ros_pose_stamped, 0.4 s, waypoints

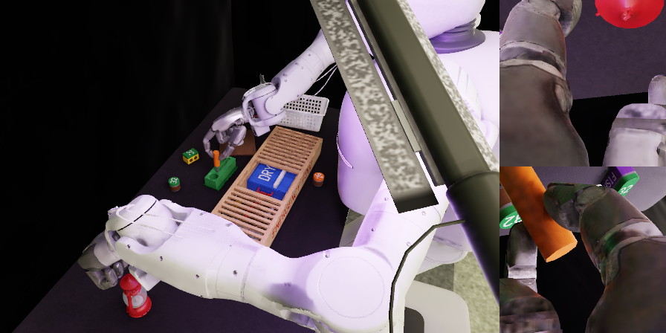R 516 13 96, 5 53 -85, -99 11 1, 14, tips -43 -83 196, -43 -105 196, -26 -77 96, -5 -81 91, 14 -87 80. L 483 469 148, -1 -4 -100, 91 42 -3, 60, tips -49 61 200, -48 131 199, -22 72 103, -2 75 100, 16 82 88. Camera 82 756 804, 30 -69 -66, -91 -40 1
right_pose: {position: {x: 0.5159, y: 0.0135, z: 0.0959}, orientation: {x: -0.640, y: 0.717, z: 0.187, w: 0.204}}
right_gripper: {position: 0.0142}
right_thumb: {thumb_x: -0.0434, thumb_y: -0.0833, thumb_z: 0.1959}
right_index: {index_x: -0.0429, index_y: -0.1049, index_z: 0.1963}
right_middle: {middle_x: -0.0256, middle_y: -0.0770, middle_z: 0.0962}
right_ring: {ring_x: -0.0052, ring_y: -0.0812, ring_z: 0.0914}
right_little: {little_x: 0.0140, little_y: -0.0867, little_z: 0.0805}
left_pose: {position: {x: 0.4832, y: 0.4695, z: 0.1480}, orientation: {x: 0.537, y: 0.843, z: -0.020, w: 0.007}}
left_gripper: {position: 0.0599}
left_thumb: {thumb_x: -0.0489, thumb_y: 0.0610, thumb_z: 0.1998}
left_index: {index_x: -0.0484, index_y: 0.1310, index_z: 0.1991}
left_middle: {middle_x: -0.0219, middle_y: 0.0719, middle_z: 0.1030}
left_ring: {ring_x: -0.0020, ring_y: 0.0752, ring_z: 0.1001}
left_little: {little_x: 0.0162, little_y: 0.0823, little_z: 0.0877}

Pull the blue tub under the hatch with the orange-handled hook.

right_pose: {position: {x: 0.5155, y: 0.0131, z: 0.0951}, orientation: {x: -0.640, y: 0.717, z: 0.187, w: 0.204}}
right_gripper: {position: 0.0255}
right_thumb: {thumb_x: -0.0458, thumb_y: -0.0792, thumb_z: 0.1978}
right_index: {index_x: -0.0437, index_y: -0.1070, index_z: 0.1971}
left_pose: {position: {x: 0.4834, y: 0.4695, z: 0.1482}, orientation: {x: 0.537, y: 0.843, z: -0.020, w: 0.008}}
left_gripper: {position: 0.0611}
left_thumb: {thumb_x: -0.0487, thumb_y: 0.0616, thumb_z: 0.1998}
left_index: {index_x: -0.0483, index_y: 0.1307, index_z: 0.1990}
left_little: {little_x: 0.0161, little_y: 0.0824, little_z: 0.0876}
